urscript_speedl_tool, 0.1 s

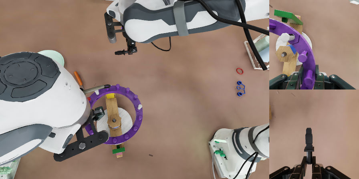R 36 537 427, 3 100 3, -21 -2 98, 16. L -112 501 80, 0 100 0, -92 0 -40, 25. Camera 706, 10 92 39, 99 -10 0

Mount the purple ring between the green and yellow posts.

speedl(in_tool([0.119, 0.006, -0.003, -0.02, 0.06, -1.23]), a=5) # right
rq_move(254) # right
speedl(in_tool([0.000, 0.000, 0.000, 0.00, 0.00, 0.00]), a=5) # left
rq_move(253) # left
